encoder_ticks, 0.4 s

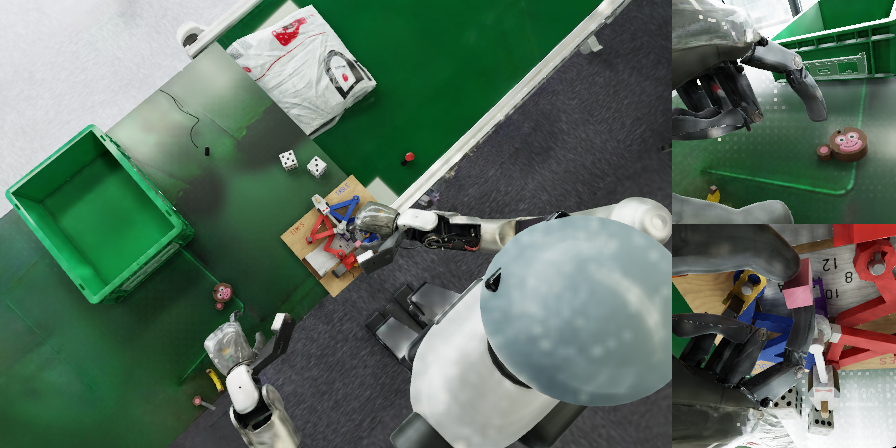R joints -13 1 41 -81 57 12 16, 331 20 74, 2 49 -87, 97 21 14, 12, tips 89 106 103, 39 131 130, 15 103 70, -4 109 76, -20 105 68. L joints 3 35 0 -110 -45 -30 4, 355 358 148, 17 -18 -97, -98 1 -18, 56, tips 98 -97 97, 41 -161 135, 15 -102 70, -3 -112 70, -17 -107 70. Camera 246 168 1236, 14 -12 -98, -68 -73 -1
1902,2064,2510,1123,2698,2184,2228,12,89,106,103,39,131,130,15,103,70,-4,109,76,-20,105,68,2080,2441,2051,801,1531,1704,2093,56,98,-97,97,41,-161,135,15,-102,70,-3,-112,70,-17,-107,70

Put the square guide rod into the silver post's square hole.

1874,2056,2530,1142,2668,2170,2240,6,89,106,103,39,131,130,15,103,70,-4,109,76,-20,105,68,2080,2441,2051,801,1531,1704,2093,60,98,-97,97,41,-161,135,15,-101,70,-3,-112,70,-17,-107,70
